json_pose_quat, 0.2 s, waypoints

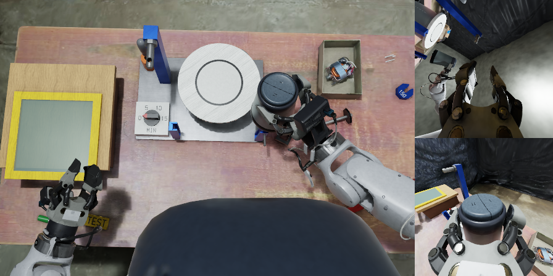R 435 -116 263, 74 67 -2, 67 -74 -1, 97. L 259 270 286, 94 -32 10, 16 69 70, 27. Camera 188 23 1067, 17 0 -98, 3 -100 0
{"right": {"position": [0.435, -0.116, 0.263], "rotation": [0.254, -0.667, -0.253, -0.653], "gripper": 0.097}, "left": {"position": [0.259, 0.270, 0.286], "rotation": [0.724, 0.354, 0.568, 0.168], "gripper": 0.027}}

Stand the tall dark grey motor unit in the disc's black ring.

{"right": {"position": [0.453, -0.089, 0.275], "rotation": [0.254, -0.656, -0.248, -0.666], "gripper": 0.057}, "left": {"rotation": [0.724, 0.354, 0.568, 0.167], "gripper": 0.028}}
